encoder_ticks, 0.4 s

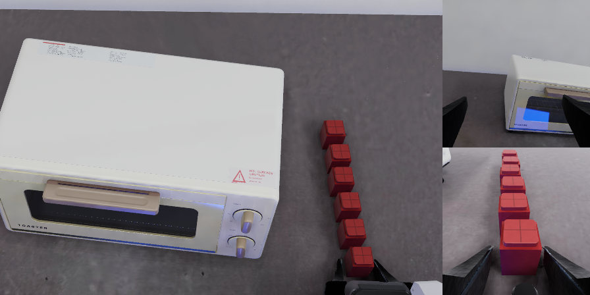R joints 1 116 19 79 3 2, 391 -306 12, 93 -4 -36, -4 -100 -1, 50. L joints 2 16 23 -7 14 -11, 244 265 273, 97 -23 -4, -22 -95 20, 93. Camera -2 -6 921, 55 -10 -83, -5 -99 9
2056,3372,2270,2944,2082,2074,50,2067,2234,2305,1966,2208,1921,93

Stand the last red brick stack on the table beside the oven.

2059,3142,2212,2772,2080,2073,50,2067,2234,2305,1966,2208,1921,93
